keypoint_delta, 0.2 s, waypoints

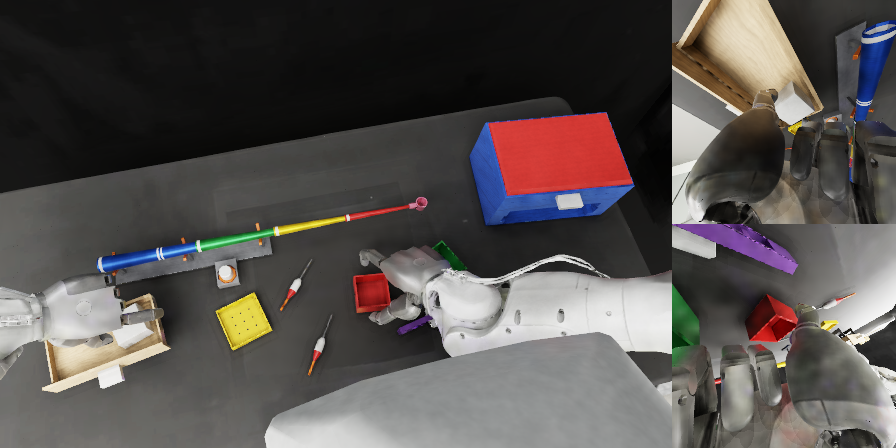R 72 842 233, -34 94 -3, 10 0 -100, 83, tips -53 -49 201, -54 -147 199, -19 -77 100, 0 -79 94, 19 -84 81. L -337 795 170, -2 98 19, 85 -8 51, 67, tips -52 62 200, -51 140 200, -17 76 101, 2 78 95, 22 81 85. Camera 875, 0 92 39, 100 0 0

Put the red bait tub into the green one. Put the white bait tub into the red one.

R499506500506500459498500541t506486500i508517501 L500504500465503479535497521t504509499i505489500
